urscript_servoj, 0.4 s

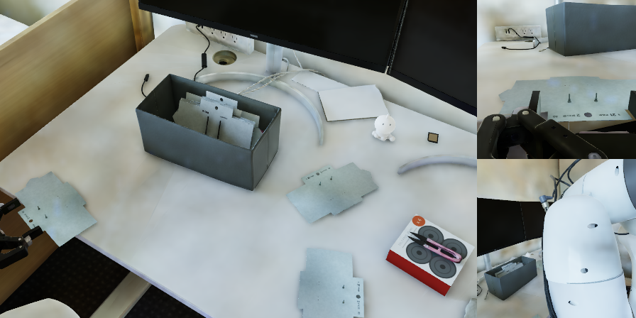R joints 55 52 18 -121 -91 76 -4, 368 311 20, 91 -42 0, -42 -91 -3, 88. Camera -72 -336 915, 62 25 -74, 38 -93 0
servoj([0.9589, 0.9132, 0.3105, -2.1160, -1.5899, 1.3225, -0.0769])
rq_move(0)

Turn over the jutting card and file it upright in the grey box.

servoj([0.9542, 0.9476, 0.3129, -2.0902, -1.5824, 1.3155, -0.0985])
